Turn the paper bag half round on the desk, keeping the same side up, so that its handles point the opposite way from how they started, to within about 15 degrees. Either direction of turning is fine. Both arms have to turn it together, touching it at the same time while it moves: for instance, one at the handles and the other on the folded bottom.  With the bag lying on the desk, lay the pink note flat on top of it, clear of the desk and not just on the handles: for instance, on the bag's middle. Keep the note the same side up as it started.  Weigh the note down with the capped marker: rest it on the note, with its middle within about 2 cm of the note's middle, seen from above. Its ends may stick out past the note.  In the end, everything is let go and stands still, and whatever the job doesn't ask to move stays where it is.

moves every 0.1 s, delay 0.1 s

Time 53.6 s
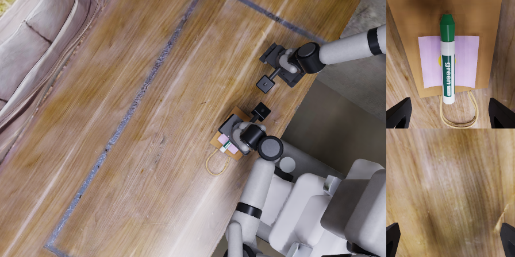C583 R570826336500600500426500568088e633716324 L536821283499600500573501431066e532752201

hold
hold
hold
hold
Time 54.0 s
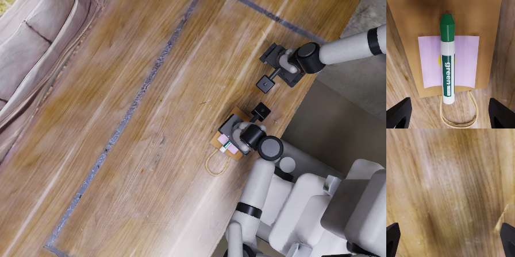C583 R570826336500600500426500568088e633716324 L536821283499600500573501431066e532752201

hold
hold
hold
hold
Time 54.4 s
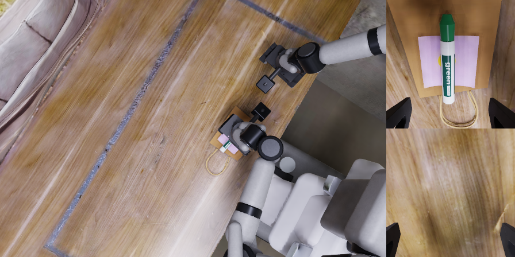C583 R570826336500600500426500568088e633716324 L536821283499600500573501431066e532752201

hold
hold
hold
hold
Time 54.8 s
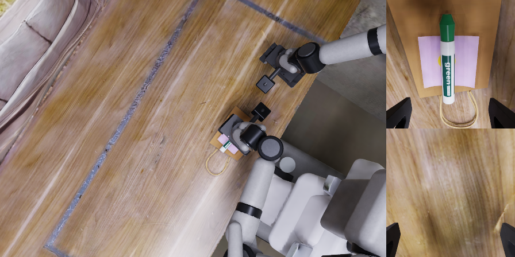C583 R570826336500600500426500568088e633716324 L536821283499600500573501431066e532752201

done
